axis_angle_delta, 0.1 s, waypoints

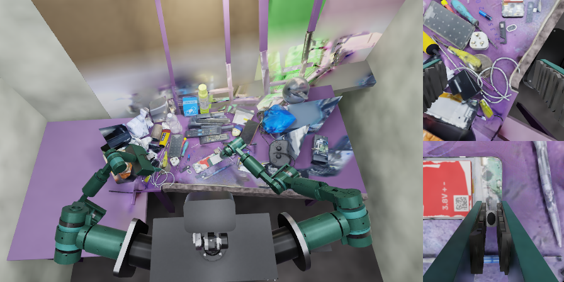R 482 -43 40, 28 14 -95, 45 -89 0, 10. L 413 286 196, 22 -42 -88, -89 -45 -1, 79. Camera -119 -9 1429, 46 0 -89, -4 -100 -2

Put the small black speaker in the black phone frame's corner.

right position: 0.4 0.1 -0.6; rotation: -0.04 0.31 0.95 0.5; gripper: 0.7
left position: 0.0 -0.2 0.0; rotation: -0.38 0.67 -0.64 0.3; gripper: 7.9
